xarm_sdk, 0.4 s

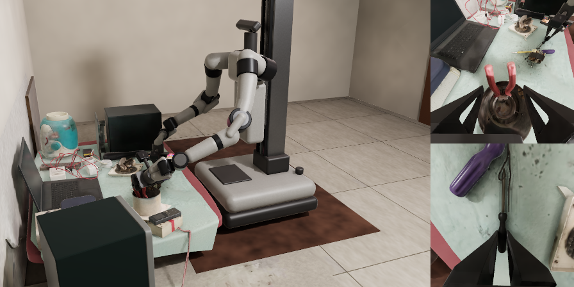R 427 -225 17, 9 19 -98, 90 -44 0, 16. L 591 156 141, 22 -77 -60, -96 -28 0, 76. Base. Camera 889 1691 873, -35 -87 -34, -93 38 0
right.set_servo_cartesian([427.3, -225.0, 17.4, -179.7, -12.1, 63.7])
right.set_gripper_position(151)
left.set_servo_cartesian([591.3, 156.1, 140.7, 179.7, -53.4, -73.6])
left.set_gripper_position(713)
base.move(0.0, 0.0, 0.0)

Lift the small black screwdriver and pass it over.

right.set_servo_cartesian([428.8, -225.9, 18.1, -179.7, -12.1, 63.7])
right.set_gripper_position(0)
left.set_servo_cartesian([593.2, 155.5, 144.2, 180.4, -53.4, -74.7])
left.set_gripper_position(760)
